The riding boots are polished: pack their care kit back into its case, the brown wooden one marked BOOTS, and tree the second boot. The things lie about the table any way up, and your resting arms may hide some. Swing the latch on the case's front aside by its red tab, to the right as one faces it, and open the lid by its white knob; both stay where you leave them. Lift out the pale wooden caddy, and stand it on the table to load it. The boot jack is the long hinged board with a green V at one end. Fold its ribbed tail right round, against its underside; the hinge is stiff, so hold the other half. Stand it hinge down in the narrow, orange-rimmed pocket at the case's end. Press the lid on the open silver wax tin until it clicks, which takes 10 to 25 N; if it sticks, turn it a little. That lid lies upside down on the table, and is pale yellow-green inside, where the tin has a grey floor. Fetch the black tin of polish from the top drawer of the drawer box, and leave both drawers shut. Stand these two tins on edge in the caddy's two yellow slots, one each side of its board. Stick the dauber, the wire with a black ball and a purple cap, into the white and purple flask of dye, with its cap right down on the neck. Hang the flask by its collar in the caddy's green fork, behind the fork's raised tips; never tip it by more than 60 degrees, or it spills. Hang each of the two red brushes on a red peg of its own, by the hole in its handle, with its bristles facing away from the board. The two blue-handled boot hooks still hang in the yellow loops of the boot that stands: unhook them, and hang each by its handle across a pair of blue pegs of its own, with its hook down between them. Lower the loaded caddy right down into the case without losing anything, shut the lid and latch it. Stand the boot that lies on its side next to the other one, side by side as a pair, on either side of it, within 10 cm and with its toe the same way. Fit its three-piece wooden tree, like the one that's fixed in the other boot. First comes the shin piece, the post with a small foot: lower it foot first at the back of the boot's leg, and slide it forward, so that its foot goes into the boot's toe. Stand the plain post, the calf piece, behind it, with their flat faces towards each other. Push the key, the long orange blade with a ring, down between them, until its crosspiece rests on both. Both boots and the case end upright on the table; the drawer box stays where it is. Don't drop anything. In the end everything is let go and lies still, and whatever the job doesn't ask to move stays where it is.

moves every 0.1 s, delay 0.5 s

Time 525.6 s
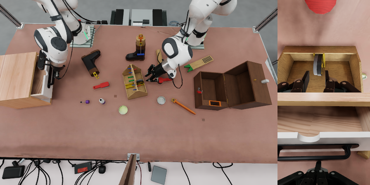C571 R349700354444582498491496600000e365565443 L512711349437577491519504402035e600578415

R480492485497496501500
R482492485497495501500
R483492485497495502500
R485492486497496502500
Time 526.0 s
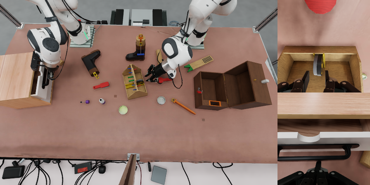C571 R340700353444583498491496600000e364565443 L512711349437577491519504402035e600579415

R485492486497496502500
R484492486497496501500
R482492485497496501500
R483492485497496502500
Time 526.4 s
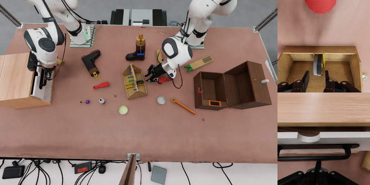C571 R336700352444583498491497600000e363565443 L512711349437577491519504402035e600579415

R486492486497496502500
R489492486497496502500
R491493486497496502500
R491493486497497502500
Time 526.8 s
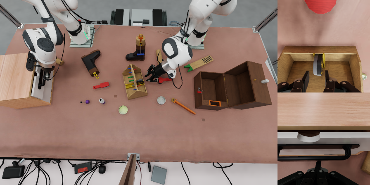C571 R334700352444583498490497599000e362565443 L512711349437577491519504402035e600579415

R491493486497497502500
R492493487497497501500
R495494488497498501500
R498494490
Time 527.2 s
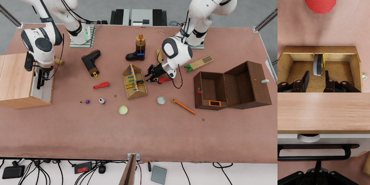C571 R333700352444583497490497599000e362565443 L512711349437577491519504402035e600579415

R498495493
R498496494
R498496495
R498496495
